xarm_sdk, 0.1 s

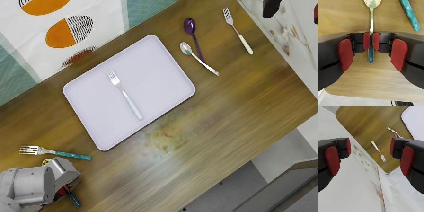R 380 -387 330, -1 3 -100, 67 74 2, 106. L 382 373 11, 1 0 -100, 8 -100 0, 14. Camera 222 128 1032, 20 -14 -97, -56 -83 0
right.set_servo_cartesian([379.8, -387.2, 329.6, 179.0, -1.7, 138.2])
right.set_gripper_position(850)
left.set_servo_cartesian([381.9, 372.7, 11.0, 179.8, -0.7, 4.6])
left.set_gripper_position(112)

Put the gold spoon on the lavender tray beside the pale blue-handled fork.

right.set_servo_cartesian([379.9, -387.5, 329.7, 179.0, -1.7, 138.1])
left.set_servo_cartesian([381.3, 372.1, 7.6, 179.8, -0.7, 4.8])
left.set_gripper_position(164)
